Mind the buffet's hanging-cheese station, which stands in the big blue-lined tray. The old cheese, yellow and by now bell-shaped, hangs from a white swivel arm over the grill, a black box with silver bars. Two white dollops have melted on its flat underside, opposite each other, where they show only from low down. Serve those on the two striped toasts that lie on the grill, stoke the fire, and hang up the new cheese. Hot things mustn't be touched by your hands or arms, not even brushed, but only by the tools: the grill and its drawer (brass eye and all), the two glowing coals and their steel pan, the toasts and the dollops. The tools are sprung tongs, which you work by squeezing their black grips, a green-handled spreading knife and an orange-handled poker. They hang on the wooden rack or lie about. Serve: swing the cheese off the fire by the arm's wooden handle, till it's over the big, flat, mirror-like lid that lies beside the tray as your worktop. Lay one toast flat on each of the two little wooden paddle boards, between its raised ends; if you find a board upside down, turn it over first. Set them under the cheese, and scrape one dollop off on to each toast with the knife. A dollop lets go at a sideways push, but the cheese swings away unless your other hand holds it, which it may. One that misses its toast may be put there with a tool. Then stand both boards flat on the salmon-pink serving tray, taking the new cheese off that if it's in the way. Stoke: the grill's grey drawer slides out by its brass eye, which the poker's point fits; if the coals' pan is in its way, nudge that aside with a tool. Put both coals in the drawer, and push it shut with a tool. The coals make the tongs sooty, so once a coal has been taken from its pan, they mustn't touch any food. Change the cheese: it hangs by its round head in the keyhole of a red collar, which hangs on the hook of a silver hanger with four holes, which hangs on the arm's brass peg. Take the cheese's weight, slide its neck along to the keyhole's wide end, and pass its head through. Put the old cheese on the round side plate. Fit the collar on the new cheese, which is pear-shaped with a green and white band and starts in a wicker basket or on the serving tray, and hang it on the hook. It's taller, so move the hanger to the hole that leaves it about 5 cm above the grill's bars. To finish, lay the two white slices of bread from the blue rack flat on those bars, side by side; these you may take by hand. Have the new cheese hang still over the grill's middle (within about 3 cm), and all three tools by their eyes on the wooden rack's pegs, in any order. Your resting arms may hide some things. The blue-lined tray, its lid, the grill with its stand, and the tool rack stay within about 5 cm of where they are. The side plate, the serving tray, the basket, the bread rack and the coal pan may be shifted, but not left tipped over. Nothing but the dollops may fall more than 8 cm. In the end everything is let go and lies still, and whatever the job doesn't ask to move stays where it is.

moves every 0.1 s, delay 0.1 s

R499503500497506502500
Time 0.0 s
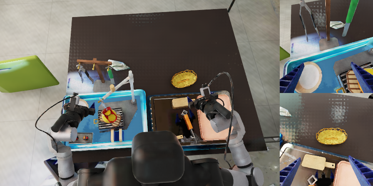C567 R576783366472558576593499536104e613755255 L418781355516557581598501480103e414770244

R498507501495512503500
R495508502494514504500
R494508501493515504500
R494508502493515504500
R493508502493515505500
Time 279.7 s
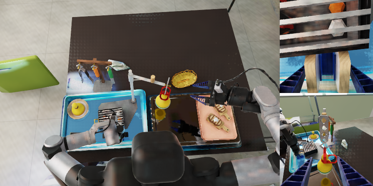C567 R558735350407524527527499596054e625692269 L459831315500598518600499505083e402744281

L501500500500500500487
L501500500500500500487
L501500500500500500494
L501500500500500500494
L500500500500501500494
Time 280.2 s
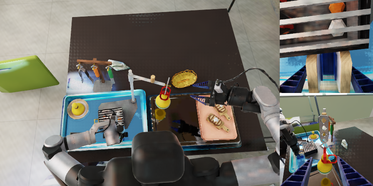C567 R558735350407524527527499596054e625692269 L460831315500598518600499505080e402744281

L500500500500501500504
hold
hold
L503494500
L505487501
L517489503500499500500
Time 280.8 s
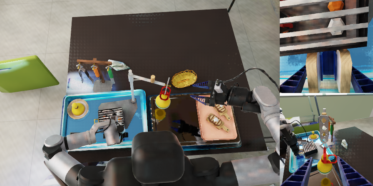C567 R558735350407524527527499596054e625692269 L461829314499599517600500505080e404745283

L527495505
L532498504
L528499504
L529499505501499500500
L528500504501498500504
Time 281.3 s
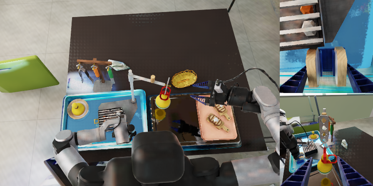C567 R558735350407524527527499596054e625692269 L476828315499599517600500506076e414749289

L517500503
L513500504
L514500506
L515500506
L511501507e512496510
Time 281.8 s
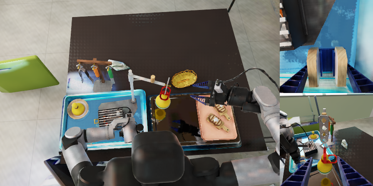C567 R558735350407524527527499596054e625692269 L485828317499598518600499507076e422751293

L509502506e510495509
L507502506
L506502504
L505502503
L503505502
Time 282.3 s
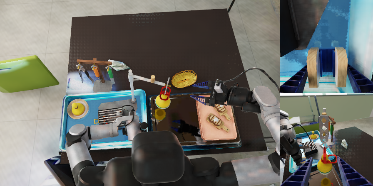C567 R558735350407524527527499596054e625692269 L488828320499598518600500507076e426751296

L501507500
L500500500
L500500500
hold
hold
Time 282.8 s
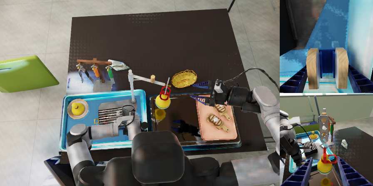C567 R558735350407524527527499596054e625692269 L489829320499598517600500507076e427751296

hold
hold
L500500501501500500514
L500500501500500500512
L501500499500500500507
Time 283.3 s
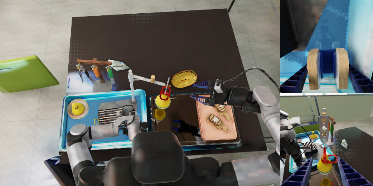C567 R558735350407524527527499596054e625692269 L488829320498598518600501508084e427751296

L503500499
L504500499
L504500499
L504487498
L504474498
L502468501499504500500
L499469501498508501500
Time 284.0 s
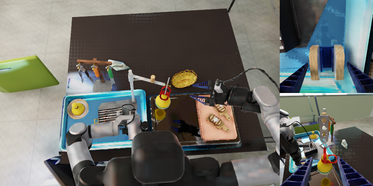C567 R558735350407524527527499596054e625692269 L489821319499599517600500505086e427747298

L499480501498513503500e500475515
L499491501497517504500e504476515
L497496502496518505500
L497497501496517505500
L499498500496518504500
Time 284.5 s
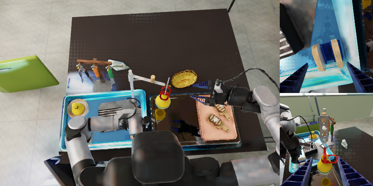C567 R558735350407524527527499596054e625692269 L489815320497599511597506475086e429738304

L498498499495518504500
L498497500495517505500e510483510
L499497500496517505500e511482511
L499497502496518505500
L498497500495518504500
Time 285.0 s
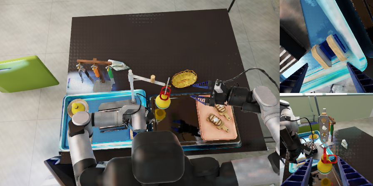C567 R558735350407524527527499596054e625692269 L488814319492600504582509443086e433733308

L498497500496517504505
L498497499496517505505
L498497499496518505500e514486507
L498497500496518505500e513485507
L498497501496518505500
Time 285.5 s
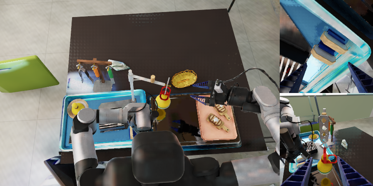C567 R558735350407524527527499596054e625692269 L488813319484599500557509419091e439729310

L498497500495517505500
L498497500495517505500
L498497500496518504500
L498497499496518504500e513487504
L498497499496517505500e515485504
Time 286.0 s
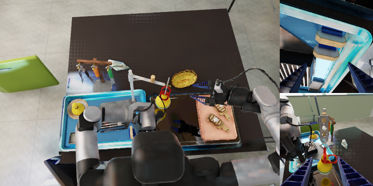C567 R558735350407524527527499596054e625692269 L487811318477597498527504404091e445725312

L498497502496516505500
L498498500496515504500
L498498500498508502500
hold
hold
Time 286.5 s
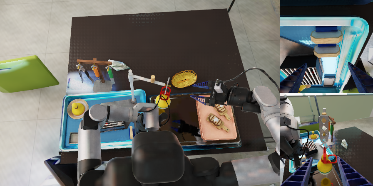C567 R558735350407524527527499596054e625692269 L487810319472596498507500400091e450723313

hold
L496510500
L494520500
L492527499
L493528499
L494523499
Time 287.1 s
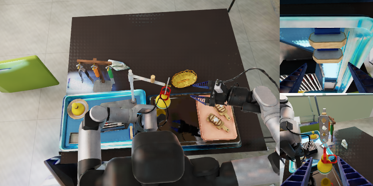C567 R558735350407524527527499596054e625692269 L484820319471596499507501400091e449726312

L496518498
L497516499
L497516499
L499510499500500501494
L500504498500500501494
